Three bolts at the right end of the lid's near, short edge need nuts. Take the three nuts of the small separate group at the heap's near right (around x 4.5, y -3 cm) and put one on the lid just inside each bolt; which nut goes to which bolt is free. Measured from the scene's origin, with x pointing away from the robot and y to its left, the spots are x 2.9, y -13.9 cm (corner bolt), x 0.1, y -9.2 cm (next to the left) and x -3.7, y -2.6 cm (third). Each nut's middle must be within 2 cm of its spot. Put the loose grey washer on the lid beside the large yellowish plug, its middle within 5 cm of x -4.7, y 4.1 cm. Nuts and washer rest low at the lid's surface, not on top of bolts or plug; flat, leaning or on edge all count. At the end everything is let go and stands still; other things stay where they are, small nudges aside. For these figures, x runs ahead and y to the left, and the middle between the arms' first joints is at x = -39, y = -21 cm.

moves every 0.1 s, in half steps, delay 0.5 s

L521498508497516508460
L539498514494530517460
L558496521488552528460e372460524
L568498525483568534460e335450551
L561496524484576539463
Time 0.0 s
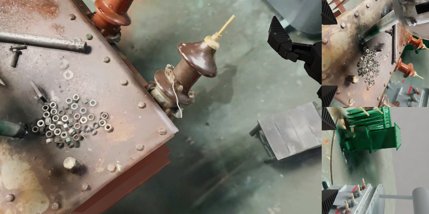C570 R569632355477526594597498525108e595630210 L430642255509561579599500488108e452594126

L556496522484576539474
L549498522486574539485
L547498523486574539495
L544498525484574539500
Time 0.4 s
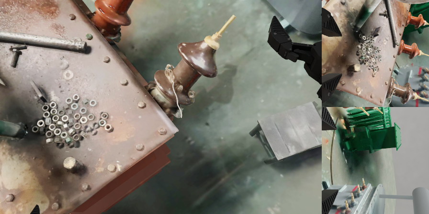C570 R569632355477526594597498525108e595630210 L441641259523570568588515454063e433589133

L543498528485574541500
L543496535485576541500
L543498535486576539500
L541500545486574539500
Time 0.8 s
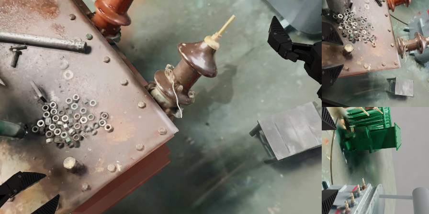C570 R569632355477526594597498525108e595630210 L452641263533584543543527414037e405577159

L544502548484572539500
L544512573488560532500
L542526594493546525500
L522554597495524513500
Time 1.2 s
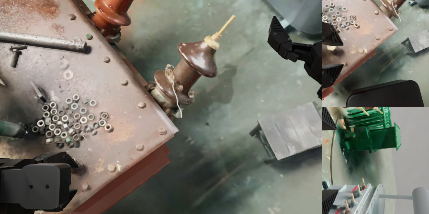C570 R569632355477526594597498525108e595630210 L461640269522596515483519403037e395562198

L505576598499506504500
L491578565
L491568535
L493550512
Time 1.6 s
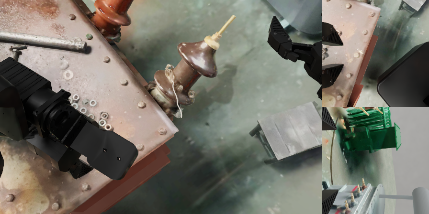C570 R569632355477526594597498525108e595630210 L471643282502600501440502420037e405552232

L497534503
L500516500
L500506500
hold
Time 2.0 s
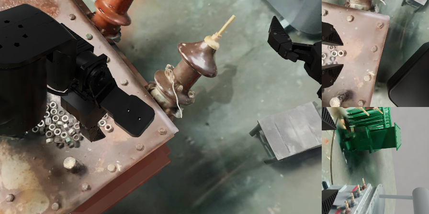C570 R569632355477526594597498525108e595630210 L472657297500600501437501422037e415555245

hold
hold
L501506498
L501510496
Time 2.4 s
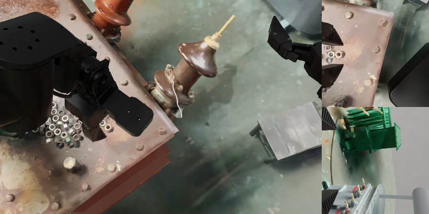C570 R569632355477526594597498525108e595630210 L471660298500600500438500422037e417557247

L502512494
L501508496
L501508498
L500510500
L500512500
L500510500
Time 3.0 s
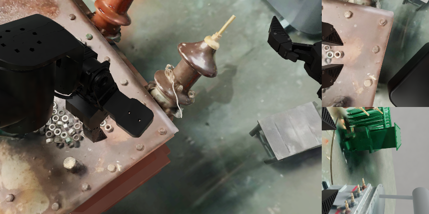C570 R569632355477526594597498525108e595630210 L471662297500600500438500422037e417558247

L498510499
L498510499
L499512497
L501508498
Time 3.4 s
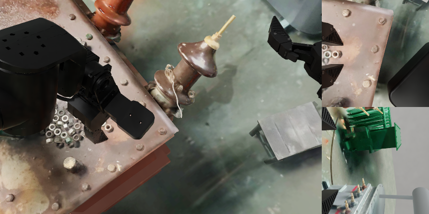C570 R569632355477526594597498525108e595630210 L472664297500600500438500422037e417558247

L500508500
L500510500
L500512500
L498510499
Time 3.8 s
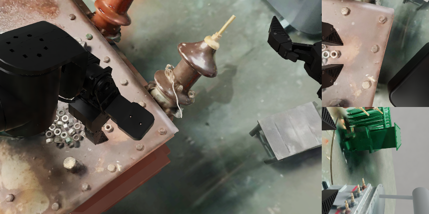C570 R569632355477526594597498525108e595630210 L471666297500600500438500422037e417559248

L500500500
hold
L500500500
L498498499
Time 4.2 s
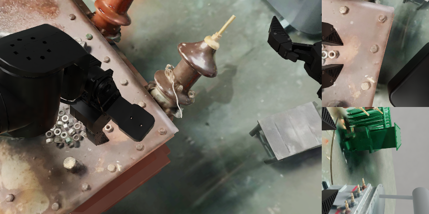C570 R569632355477526594597498525108e595630210 L472667297500600500437500422037e418560248

hold
L500498500500500500470
L500498500500500500470
L500498500500500500478
L500500500500500500493
L500500500500500500493
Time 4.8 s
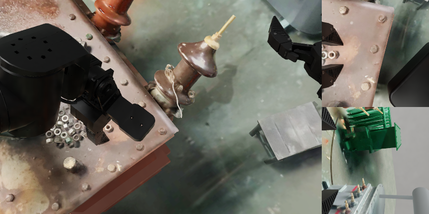C570 R569632355477526594597498525108e595630210 L472667297500600500437500422037e418560248

L500500500500500500493
L500492500
L500482500
L528468504500492500490
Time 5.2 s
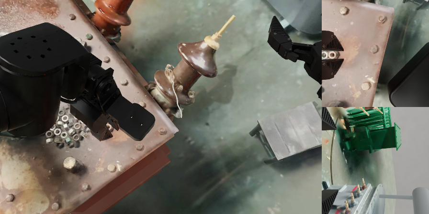C570 R569632355477526594597498525108e595630210 L472667297500600500437500422015e418560248

L558458510500482500490
L596472516501472498490
L614492520503462499490
L592516510500476500490
L561526507500490500490
L526528505
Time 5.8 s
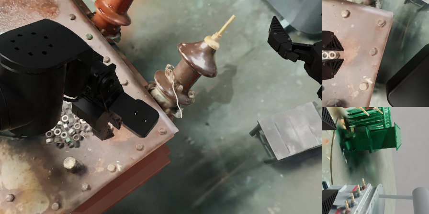C570 R569632355477526594597498525108e595630210 L477662297500600499443499418015e421559251

L513522500
L504510501
hold
hold
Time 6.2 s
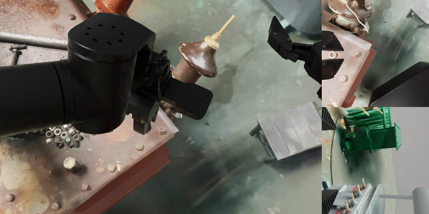C570 R569632355477526594597498525108e595630210 L494664301500600501459500409015e431562258

hold
L502500501500500500523
L500500500498500499523
L500490500498500499519
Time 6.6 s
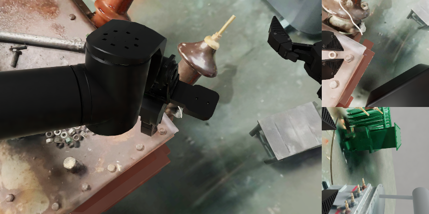C570 R569632355477526594597498525108e595630210 L496666301500600500460500408015e434564259

L499482502500500500508
L483472505500482500500
L468466507500462500500
L459474513503444499500
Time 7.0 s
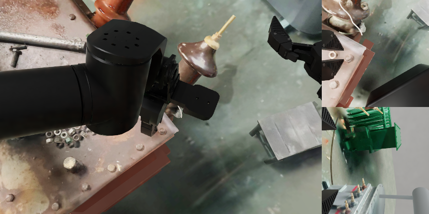C570 R569632355477526594597498525108e595630210 L496666301500600500460500408029e434564259

L462484512503432499500
L462494505500426500500
L466496507499426497500
L465498509499426497500
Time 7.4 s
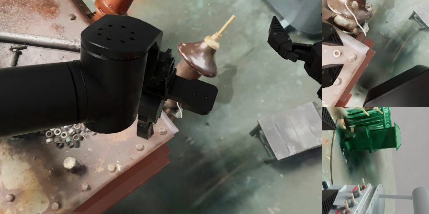C570 R569632355477526594597498525108e595630210 L492662301499600499473499404036e432564258

L465498509499424497500
L466502507499428496500
L451498518501422498500
L442500519500434500500
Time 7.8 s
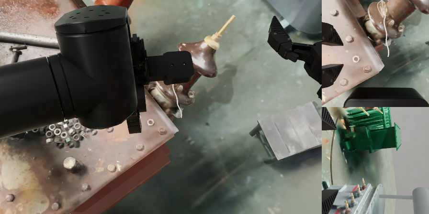C570 R569632355477526594597498525108e595630210 L484660303499600501525501403036e429568256

L438502518500448500500
L453510513500472500500e479476492
L480514503498492499500e487466500
L487506502
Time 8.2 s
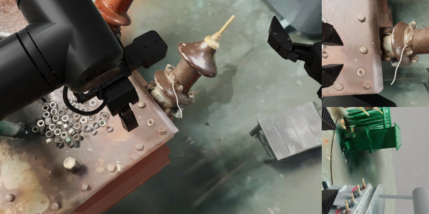C570 R569632355477526594597498525108e595630210 L478661304500600500562500422036e428574254

L493502502
hold
hold
hold
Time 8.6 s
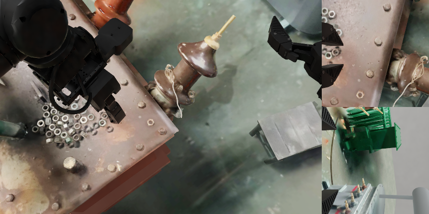C570 R569632355477526594597498525108e595630210 L470663306501600500578499438036e426572253

L502506505
L502514507
L503516503
L501516498e501480504
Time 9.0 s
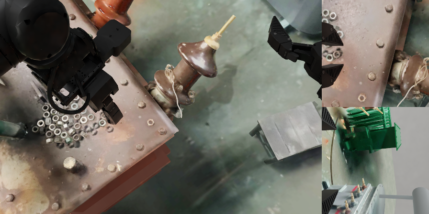C570 R569632355477526594597498525108e595630210 L469663306500600500578500438036e426571253

L501508496e499478504
L491500501
hold
hold
hold
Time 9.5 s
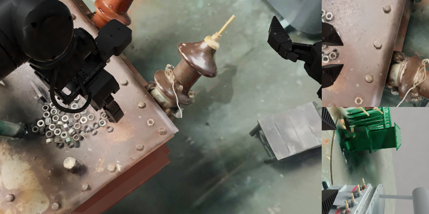C570 R569632355477526594597498525108e595630210 L470666307501600500579499438036e426570253

hold
L500500500500500500470
L500500500500500500470
L501500498500500500478
L501500498500500500492
L500500500500500500492
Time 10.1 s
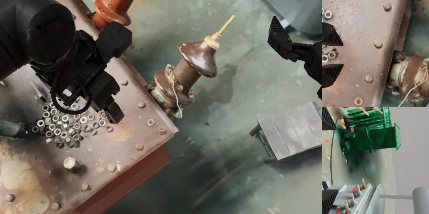C570 R569632355477526594597498525108e595630210 L469666307500600500578500438036e426569254

L500500500500500500492
L500492500
L500482500
L522472487502484501490
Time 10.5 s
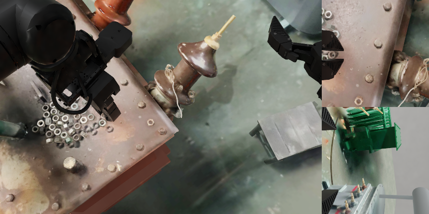C570 R569632355477526594597498525108e595630210 L469666307500600500578500438016e426568254

L544464473502468501490e488482493
L562482459501450498490e479486486
L563500450499436502490
L548522449497454503490
L532534458497482501490
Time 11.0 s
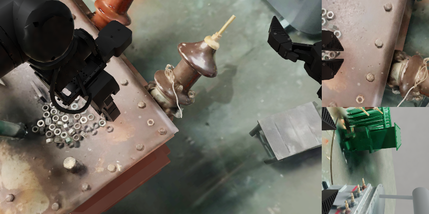C570 R569632355477526594597498525108e595630210 L471663306499600500581501441016e425568253

L518528481498492499490
L509522488
L503512497
L501506498
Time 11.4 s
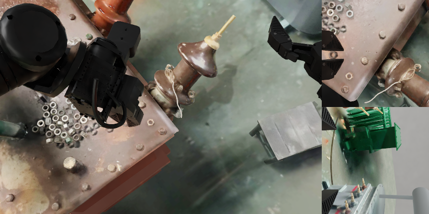C570 R569632355477526594597498525108e595630210 L483661298500600501596500473016e422567251

hold
hold
hold
L501502498500500500516
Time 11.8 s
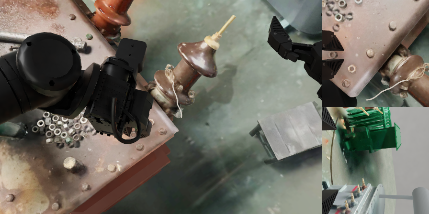C570 R569632355477526594597498525108e595630210 L486665295500600500597500477016e421570250

L500502500500500500516
L500492500500500500513
L500482500500500500506
L490476503500522500500
L480472508502542501500
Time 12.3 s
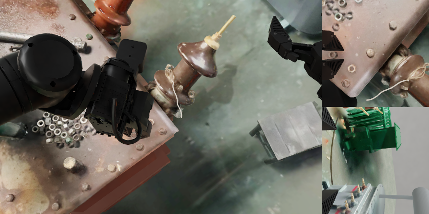C570 R569632355477526594597498525108e595630210 L485666295500600500597500477017e422570250

L475476516502556501500
L475484516502570501500
L476488513500572500500
L484490509499574497500e506464506
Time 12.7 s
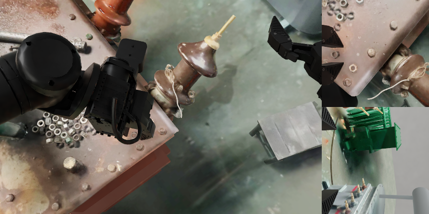C570 R569632355477526594597498525108e595630210 L485664294500600499595499470030e422569251

L485492505499580497500e496434501
L475490504501592503500e489418494
L467492498499602504500e485418488
L460494492496606505500e483428483
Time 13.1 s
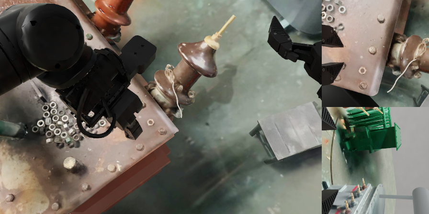C570 R569632355477526594597498525108e595630210 L478661298499600500572501431030e425565253

L454498487495600507500e480444480
L450504490498586506500
L460508500499552502500
L464508506499528502500
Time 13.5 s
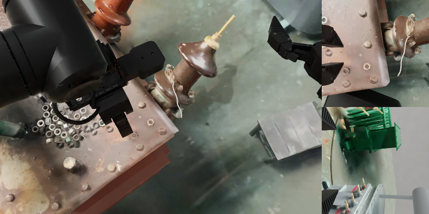C570 R569632355477526594597498525108e595630210 L478661301503600502533501406030e424558253

L476510506499512502500
L485512505
L495508502
L497504501
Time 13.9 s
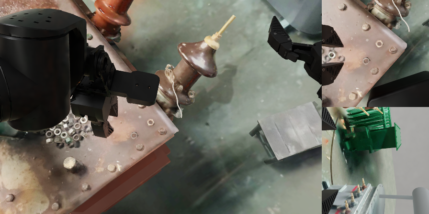C570 R569632355477526594597498525108e595630210 L470661300501600500473500404030e421550250

hold
hold
hold
hold
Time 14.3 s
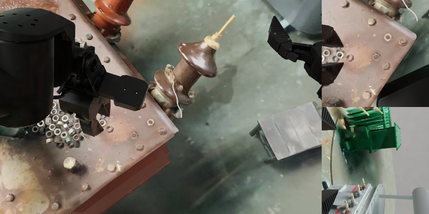C570 R569632355477526594597498525108e595630210 L466663301500600500468500405030e420550250

L500508500
L502514501
L500516500
L500514500
L500508500
hold
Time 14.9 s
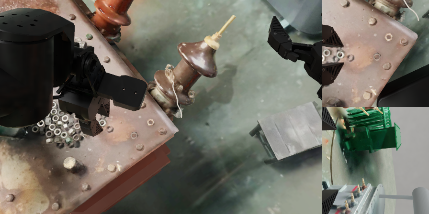C570 R569632355477526594597498525108e595630210 L466664301500600500468500405030e421551250

hold
hold
L500498500501500498477
L500498500500500500477
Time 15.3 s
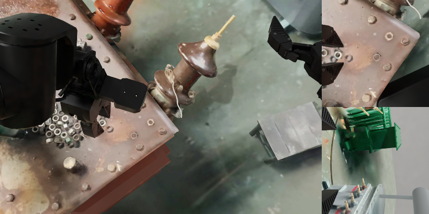C570 R569632355477526594597498525108e595630210 L466666301500600500468500405030e421552250

L500500500500500500482
L500500500500500500493
L500500500500500500493
L500500500500500500493
